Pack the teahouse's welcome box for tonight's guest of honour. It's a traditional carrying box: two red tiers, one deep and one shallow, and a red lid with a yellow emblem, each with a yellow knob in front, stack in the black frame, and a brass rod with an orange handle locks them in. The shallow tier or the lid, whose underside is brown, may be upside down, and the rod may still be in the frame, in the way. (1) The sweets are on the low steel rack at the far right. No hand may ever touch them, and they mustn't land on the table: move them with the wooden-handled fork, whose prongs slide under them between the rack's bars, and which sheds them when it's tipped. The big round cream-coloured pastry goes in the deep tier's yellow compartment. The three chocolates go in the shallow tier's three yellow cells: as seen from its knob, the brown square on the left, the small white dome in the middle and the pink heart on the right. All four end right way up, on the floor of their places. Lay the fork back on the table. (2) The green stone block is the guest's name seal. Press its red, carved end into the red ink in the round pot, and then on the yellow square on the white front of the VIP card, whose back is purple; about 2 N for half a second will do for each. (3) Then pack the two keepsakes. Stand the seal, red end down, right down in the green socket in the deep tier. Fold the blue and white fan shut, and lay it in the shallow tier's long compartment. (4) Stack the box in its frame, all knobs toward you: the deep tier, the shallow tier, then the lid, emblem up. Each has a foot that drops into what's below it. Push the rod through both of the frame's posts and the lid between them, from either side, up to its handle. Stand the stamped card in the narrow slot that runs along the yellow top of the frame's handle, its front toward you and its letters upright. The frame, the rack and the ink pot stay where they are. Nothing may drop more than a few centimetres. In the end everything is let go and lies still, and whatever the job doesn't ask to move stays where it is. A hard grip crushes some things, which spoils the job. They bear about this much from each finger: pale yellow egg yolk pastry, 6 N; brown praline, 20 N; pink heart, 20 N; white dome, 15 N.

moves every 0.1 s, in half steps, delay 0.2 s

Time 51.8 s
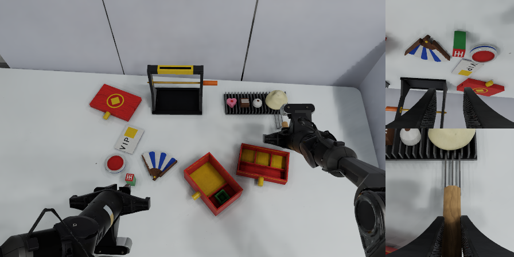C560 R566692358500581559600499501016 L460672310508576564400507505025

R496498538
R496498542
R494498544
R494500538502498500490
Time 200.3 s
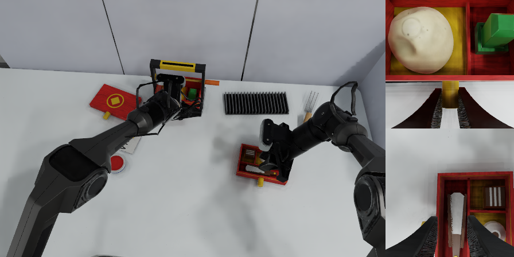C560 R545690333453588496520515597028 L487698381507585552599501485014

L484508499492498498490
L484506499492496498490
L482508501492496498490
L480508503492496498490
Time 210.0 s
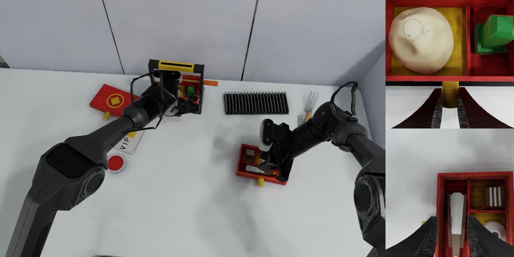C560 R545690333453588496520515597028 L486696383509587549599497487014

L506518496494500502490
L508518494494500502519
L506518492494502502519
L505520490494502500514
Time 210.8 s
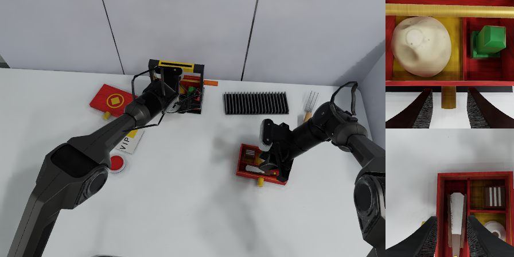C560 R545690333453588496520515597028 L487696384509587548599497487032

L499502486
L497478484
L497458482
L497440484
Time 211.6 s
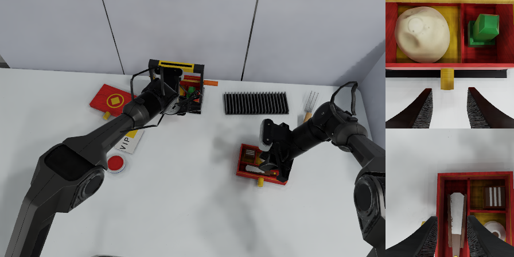C560 R545690333453588496520515597028 L487691380508588547599498486032

L498486498
L498488500
L498488500
L498486500
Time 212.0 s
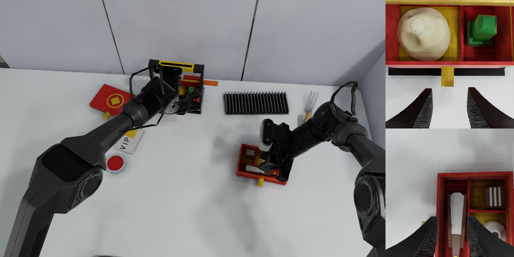C560 R545690333453588496520515597028 L487690379508588546599498487032

L498488500
L500492500
hold
hold
hold
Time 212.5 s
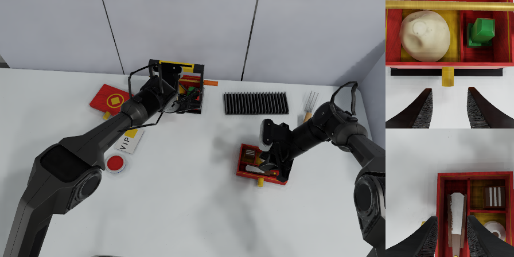C560 R545690333453588496520515597028 L486689379508588546599498487032

L498514508502500500500
L495530516504498500500
L495540522506498500500
L495550526506498502500
L493542520
L493534518
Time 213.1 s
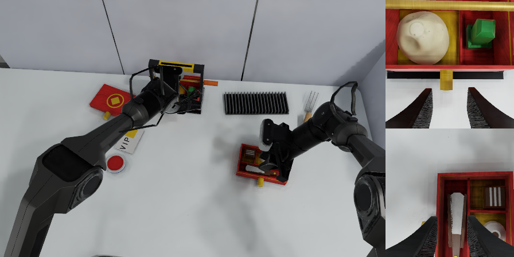C560 R545690333453588496520515597028 L487692381508587548599498487032

L495526520506498500500
L499518520506498498500
L497514518
L497514514
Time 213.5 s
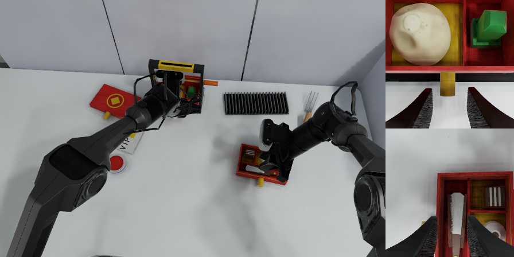C560 R545690333453588496520515597028 L487697382508587549599499487032

L495510514
L495508514
L495506512
L497504512
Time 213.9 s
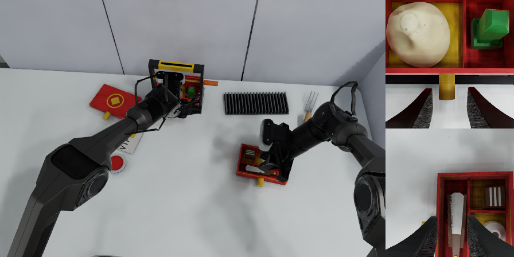C560 R545690333453588496520515597028 L487698382508587549599499487032

L497504512
L497506512
L497506510502498500468
L496504506502500500468
L498500502502500500483
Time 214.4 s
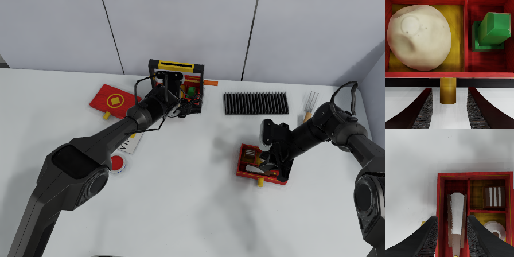C560 R545690333453588496520515597028 L487698383508587550599499487015

L500500502500500500487
L500500500500500500487
L500500500500500500487
hold
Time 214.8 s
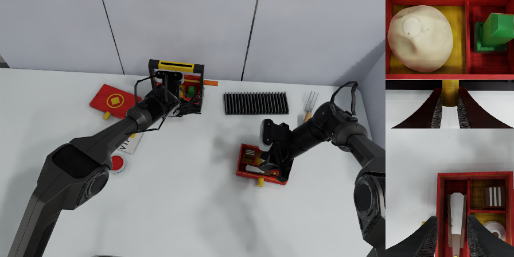C560 R545690333453588496520515597028 L487698384508586550599499487014

hold
L500494500
L500488498
L500484498
L500480498
L500478498
L500476498
L502476498
L502478500
L502478500
L502478500
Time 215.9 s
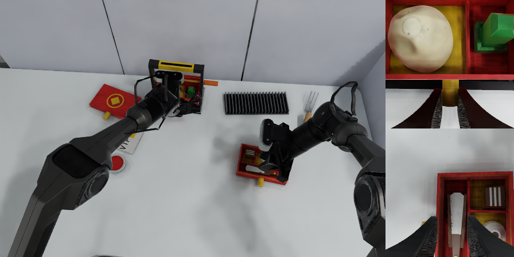C560 R545690333453588496520515597028 L486698383507587549599499488014

L502478500
L502480502
L504482502
L504488502
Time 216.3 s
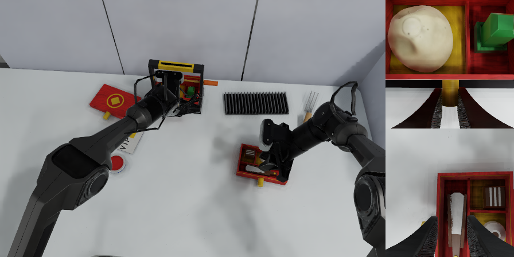C560 R545690333453588496520515597028 L486697383507587549599499488014

L502494502
hold
hold
hold
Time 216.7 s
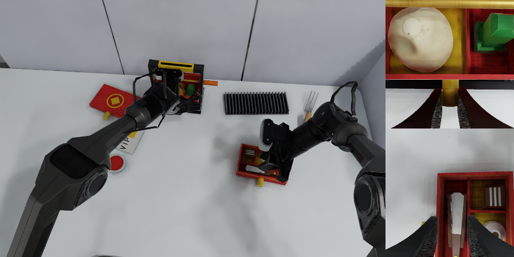C560 R545690333453588496520515597028 L486695383507587550599499488014

L500500502496502498490
L496502502490504497490
L498508500494504498490
L500522494498502502490
L500532492502500504490
L500534492
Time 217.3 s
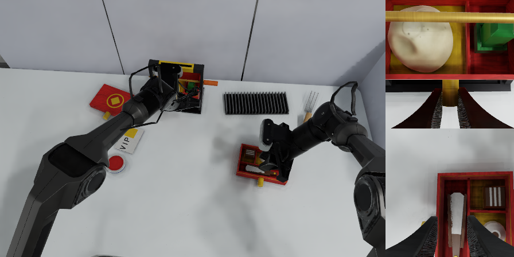C560 R545690333453588496520515597028 L486694384510587548599497486014

L500528496
L500522498
L502518498
L502516496
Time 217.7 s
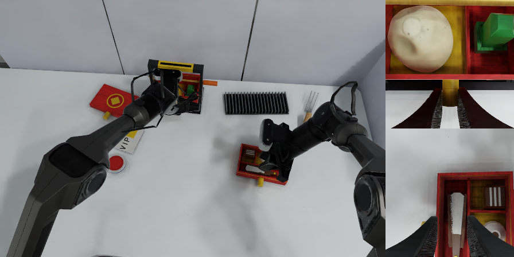C560 R545690333453588496520515597028 L486697384509587549599498487014

L503516490
L505516486
L507514484
L509508483
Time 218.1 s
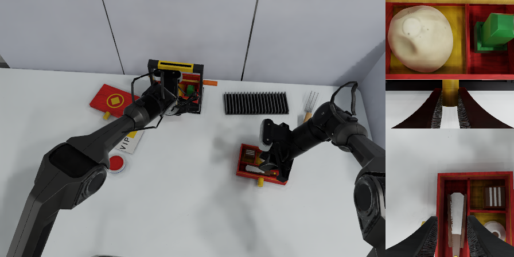C560 R545690333453588496520515597028 L486698383508587549599498487014

L509506483
L509506485
L506506492
L502506494496500500490
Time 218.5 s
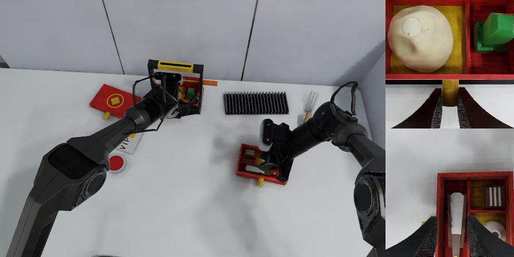C560 R545690333453588496520515597028 L486698382508587549599498487014

L502506494
L502506496494502498490
L498508498494502498490
L498508500494502498490
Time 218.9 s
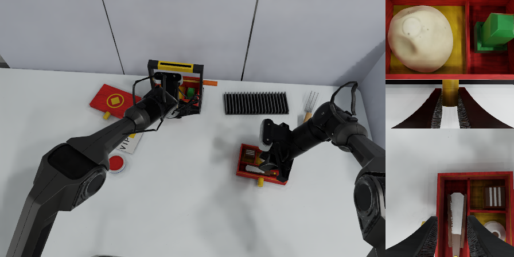C560 R545690333453588496520515597028 L486698382509587549599497487014

L498510502
L496512502
L496514500496500502519
L498516496496500502519
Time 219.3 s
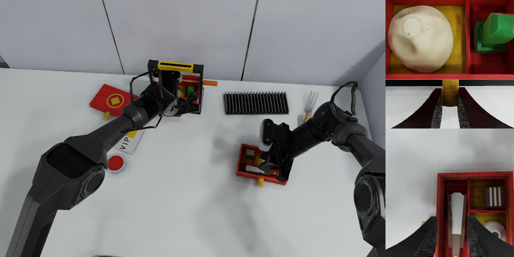C560 R545690333453588496520515597028 L486697382510587548599495487014

L498518496496500502514
L496524492494500504500
L496524492494500504500
L496524492494500504500
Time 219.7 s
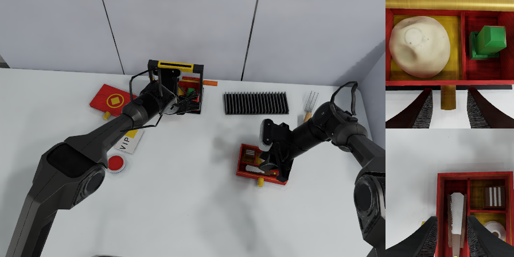C560 R545690333453588496520515597028 L487696383511587548599495487032

L496520492
L497496488
L501474484
L501458480
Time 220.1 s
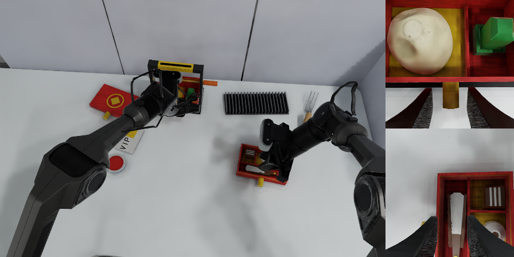C560 R545690333453588496520515597028 L486698382509588546599496487032

L503444478
L505450480
L505462484
L505478488
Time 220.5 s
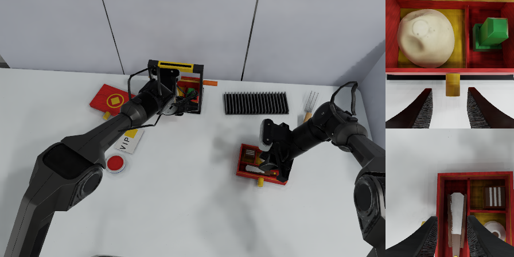C560 R545690333453588496520515597028 L485691380509588546599497487032

L503488490
L504492492
L506494492
L506492492
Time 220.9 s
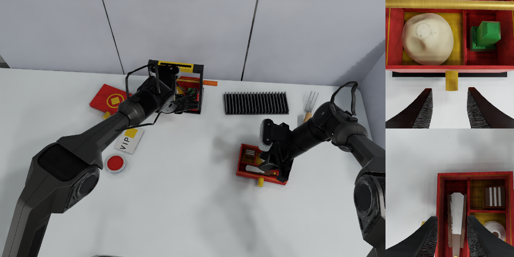C560 R545690333453588496520515597028 L485690380509588546599497487032

L506492494
L506492496
L504496498
hold
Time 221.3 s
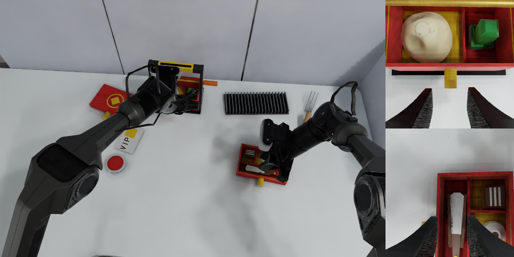C560 R545690333453588496520515597028 L486689379509588546599497487032

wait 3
L500516506
L501530512502500504500
L501542518
L503550522504500506500
L503544524504500504500
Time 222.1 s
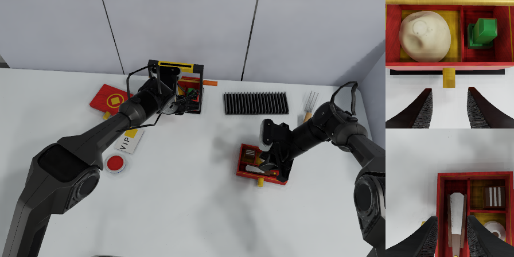C560 R545690333453588496520515597028 L486692379508589546599498487032

L503534524
L503522520
L499514518
L499508516
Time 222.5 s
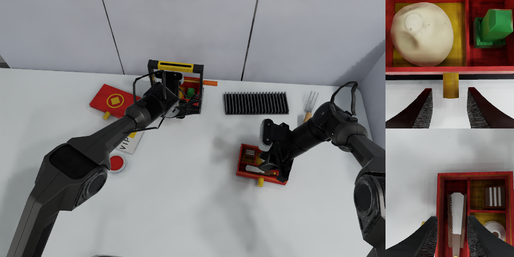C560 R545690333453588496520515597028 L486698381506589546599500486032

L497506514
L497506514
L497506512
L497506512
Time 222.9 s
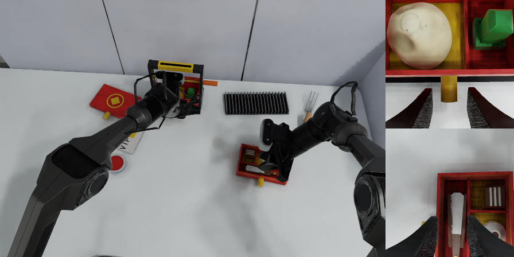C560 R545690333453588496520515597028 L486698381507588546599500486032

L497506512
L497504510504498500468
L498502506502498500468
L498500504502498500483
L500500502502500500487
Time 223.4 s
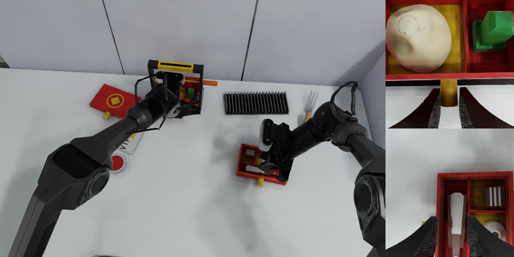C560 R545690333453588496520515597028 L486699382506588547599500486014

L500500502502500500487
L500500502500500500487
hold
hold
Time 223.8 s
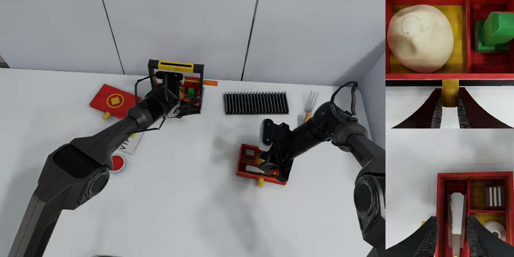C560 R545690333453588496520515597028 L486699383506588548599500487014

L504500496500498500490
L506498492
L505498490500492500490
L503500488500490500490
L503498484498488500490
L503498482498488500490
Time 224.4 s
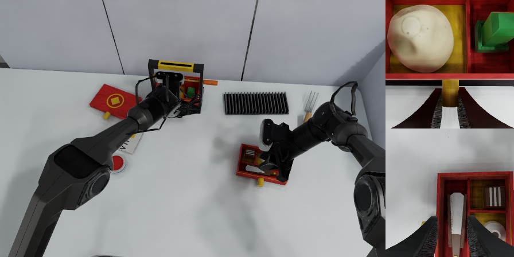C560 R545690333453588496520515597028 L486699382505587549600500490014

L503500480496488500490
L503498480496490500490
L501498480496492500490
L501500480496492500490
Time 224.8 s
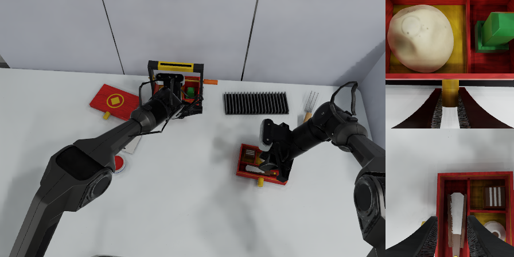C560 R545690333453588496520515597028 L487699382503587550600500494014

L501500482496494500490
L501498484494496500490
L499498484494496500490
L501498484494496500490
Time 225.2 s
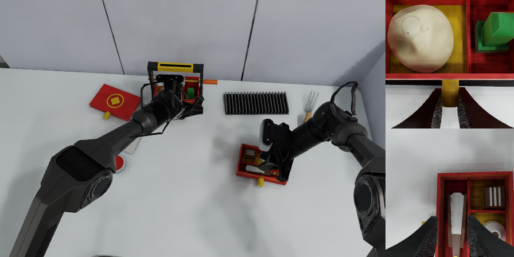C560 R545690333453588496520515597028 L487699381502586550600500496014

L501498486496498500519
L501498490498498500519
L500498494498500500514
hold
